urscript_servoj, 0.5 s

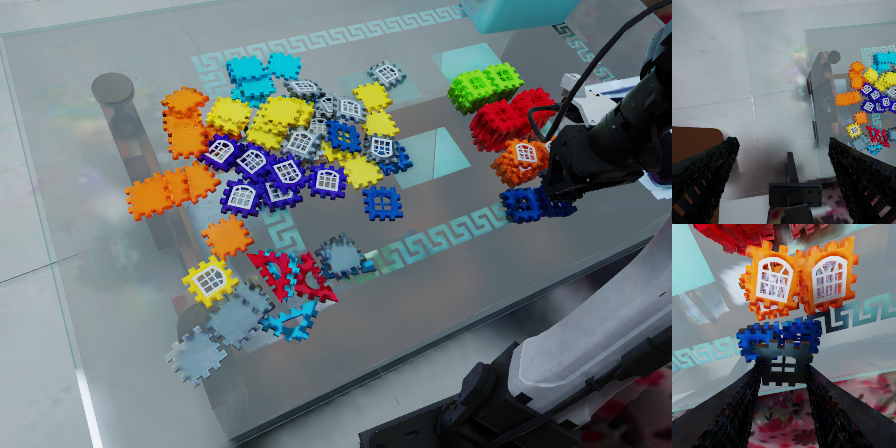R joints -49 109 79 -60 0 -39, 228 -492 64, 0 1 -100, -18 -98 -1, 48. L joints 11 76 98 -83 5 11, 274 272 318, 49 1 -87, -1 -100 -2, 94. Camera 44 -6 543, 39 -30 -87, -34 -93 16
servoj([-0.8601, 1.9070, 1.3850, -1.0526, -0.0071, -0.6873]) # right
rq_move(125) # right
servoj([0.1996, 1.3239, 1.7073, -1.4493, 0.0925, 0.1890]) # left
rq_move(0) # left

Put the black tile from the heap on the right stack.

servoj([-0.9108, 2.0175, 1.4035, -0.9629, -0.0013, -0.7615]) # right
rq_move(152) # right
